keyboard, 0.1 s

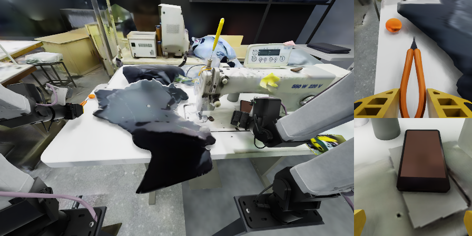R 326 384 419, 30 50 81, 94 0 -34, 93. L -455 378 474, 7 51 86, 100 -1 -8, 24. Camera 428, 1 67 74, 100 -2 0

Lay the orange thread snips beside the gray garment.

R> f1 L> d1 x5
